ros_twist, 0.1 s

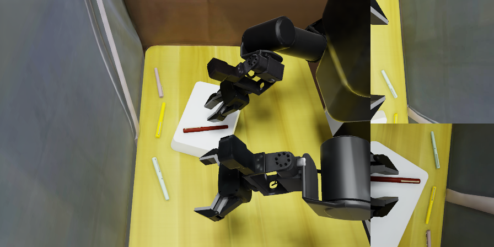R 295 -43 122, 59 6 -81, 10 -99 0, 40. L 359 228 228, 81 -11 -57, -14 -99 0, 107. Camera 384 476 854, -1 -55 -84, -100 3 0

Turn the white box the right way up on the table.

right_twist: {linear: {x: -0.012, y: 0.016, z: -0.015}, angular: {x: 0.03, y: 0.02, z: 0.02}}
right_gripper: {position: 0.040}
left_twist: {linear: {x: 0.000, y: 0.000, z: 0.000}, angular: {x: 0.00, y: 0.00, z: 0.00}}
left_gripper: {position: 0.107}
